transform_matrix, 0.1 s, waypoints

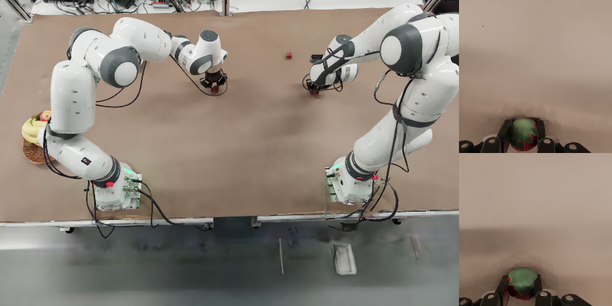R 428 -437 18, 0 1 -100, 1 -100 -1, 25. L 460 78 17, 0 0 -100, 21 -98 0, 27. Camera -312 24 1131, 35 -1 -94, -3 -100 0
right matrix: 1.000 0.007 0.005 0.428 0.007 -1.000 0.011 -0.437 0.005 -0.011 -1.000 0.018; gripper: 0.025
left matrix: 0.978 0.208 0.004 0.460 0.208 -0.978 0.002 0.078 0.004 -0.001 -1.000 0.017; gripper: 0.027

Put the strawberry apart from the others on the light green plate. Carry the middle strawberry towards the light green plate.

right matrix: 1.000 0.012 -0.007 0.433 0.012 -1.000 0.001 -0.435 -0.007 -0.001 -1.000 0.027; gripper: 0.000
left matrix: 0.979 0.205 0.006 0.459 0.205 -0.979 0.003 0.079 0.006 -0.002 -1.000 0.034; gripper: 0.000
